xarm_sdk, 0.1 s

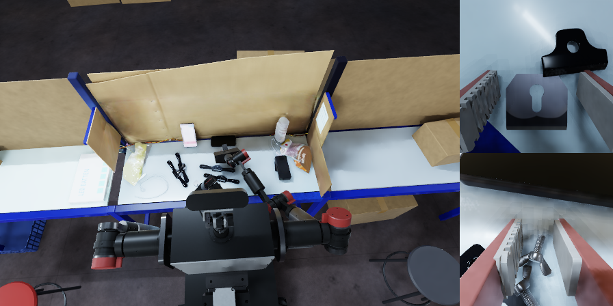R 594 -17 17, 67 11 -73, 17 -99 0, 22. L 355 131 14, 26 26 -93, 71 -71 0, 55. Camera -181 -31 1321, 50 -1 -86, -6 -100 -2
right.set_servo_cartesian([594.1, -16.8, 16.5, 179.8, -43.1, 9.8])
right.set_gripper_position(262)
left.set_servo_cartesian([354.8, 131.0, 14.4, 180.0, -21.9, 45.0])
left.set_gripper_position(662)

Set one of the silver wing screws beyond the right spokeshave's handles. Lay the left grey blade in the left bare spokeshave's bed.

right.set_gripper_position(202)
left.set_servo_cartesian([353.9, 131.4, 11.7, 179.9, -21.8, 44.7])
left.set_gripper_position(634)
